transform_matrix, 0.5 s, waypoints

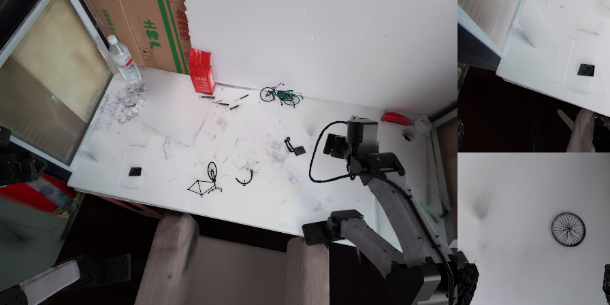R 254 -474 153, 53 -37 -76, -44 -89 13, 94. L 270 438 305, 45 -3 -89, -2 -100 2, 94. Camera -2 -37 854, 38 -6 -92, -16 -99 0
right matrix: 0.726 -0.437 0.531 0.254 -0.263 -0.890 -0.373 -0.474 0.636 0.131 -0.761 0.153; gripper: 0.094
left matrix: 0.891 -0.025 0.453 0.270 -0.014 -1.000 -0.026 0.438 0.453 0.017 -0.891 0.305; gripper: 0.094

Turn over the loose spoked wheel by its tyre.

right matrix: 0.206 -0.870 0.447 0.260 -0.330 -0.492 -0.806 -0.523 0.921 0.019 -0.389 0.065
